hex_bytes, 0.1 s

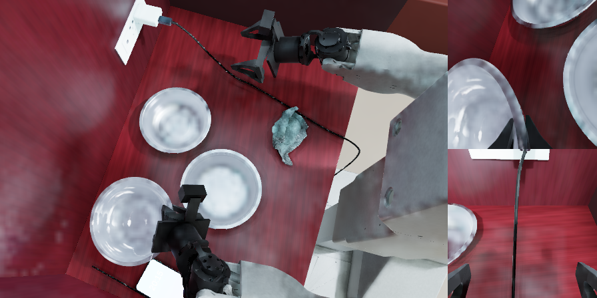R 40 702 478, -89 37 24, 26 0 96, 89. L -116 716 107, -43 64 64, 87 49 9, 10. Camera 835, 0 95 32, 100 0 0

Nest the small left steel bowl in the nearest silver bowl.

8008008008008008000288508877E57E781382EFFF
